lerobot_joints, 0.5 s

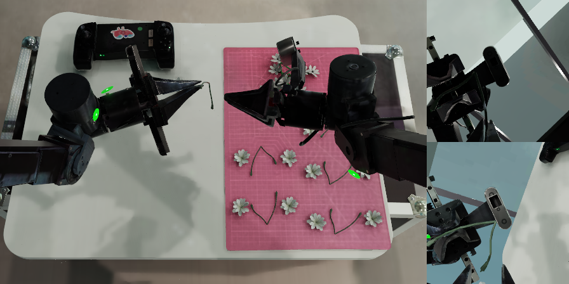R joints 13 102 48 34 -58 50, 368 -49 210, 27 94 -20, 30 -27 -91, 22. L joints -21 111 47 65 49 -140, 376 9 239, 33 -94 2, 71 27 65, 3. Camera 0 -4 845, 42 -2 -91, -2 -100 1
{"right_j1.pos": 13.1, "right_j2.pos": 102.4, "right_j3.pos": 47.7, "right_j4.pos": 34.4, "right_j5.pos": -58.0, "right_j6.pos": 50.4, "right_grip.pos": 24, "left_j1.pos": -21.0, "left_j2.pos": 110.6, "left_j3.pos": 47.3, "left_j4.pos": 65.2, "left_j5.pos": 49.4, "left_j6.pos": -139.8, "left_grip.pos": 3}

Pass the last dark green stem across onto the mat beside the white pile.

{"right_j1.pos": 16.9, "right_j2.pos": 106.3, "right_j3.pos": 52.1, "right_j4.pos": 33.8, "right_j5.pos": -54.2, "right_j6.pos": 50.9, "right_grip.pos": 0, "left_j1.pos": -21.0, "left_j2.pos": 110.6, "left_j3.pos": 47.4, "left_j4.pos": 65.2, "left_j5.pos": 49.4, "left_j6.pos": -139.8, "left_grip.pos": 0}
